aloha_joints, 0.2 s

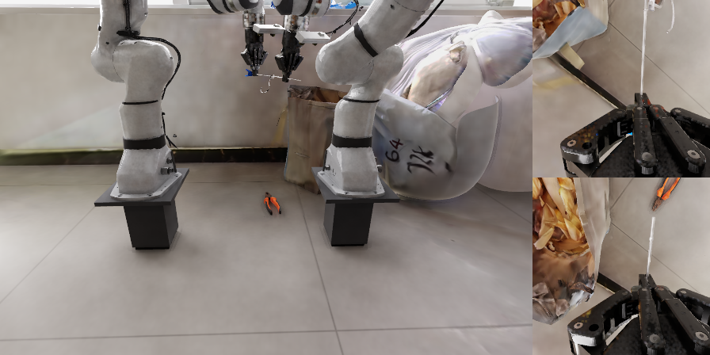R joints 21 -42 6 -162 9 132 -23, 325 -134 463, 16 14 -98, -66 75 0, 3. L joints -32 3 -3 -115 -1 118 -78, 461 -18 471, -1 -1 -100, -66 75 0, 3. Camera -868 -26 583, 91 -3 -40, -3 -100 0
[-0.557, 0.050, -0.050, -2.014, -0.010, 2.067, -1.357, 0.03, 0.360, -0.732, 0.098, -2.821, 0.160, 2.305, -0.404, 0.04]

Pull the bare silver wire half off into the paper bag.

[-0.550, 0.051, -0.045, -2.013, 0.000, 2.072, -1.355, 0.00, 0.358, -0.784, 0.090, -2.852, 0.158, 2.270, -0.413, 0.00]
